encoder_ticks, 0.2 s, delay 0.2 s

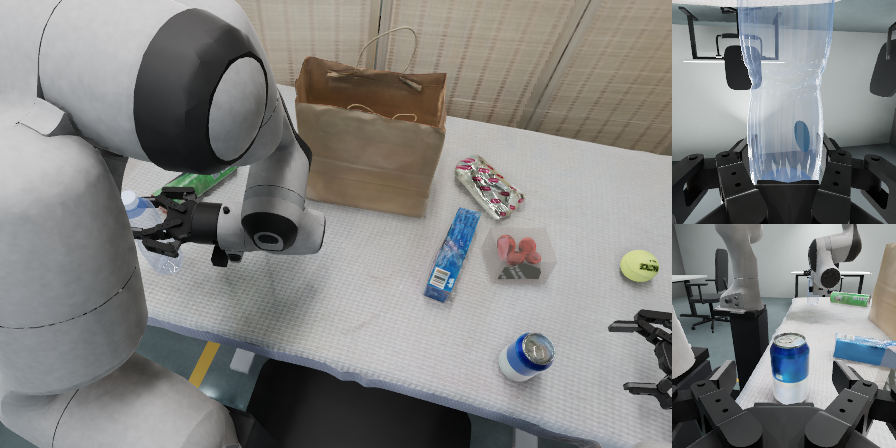R joints 59 -86 -110 -122 -20 85 -155, 299 -375 133, -19 97 -17, 98 19 0, 85. L joints -8 20 1 -150 72 86 -35, 297 460 174, -20 98 2, -98 -20 0, 52. Camera -15 6 811, 52 15 -84, 28 -96 1
2719,1068,794,656,1818,3012,281,85,1955,2277,2058,344,2862,3026,1646,52

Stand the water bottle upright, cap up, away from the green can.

2719,1068,794,656,1818,3012,281,85,1949,2291,2049,355,2848,3032,1643,85
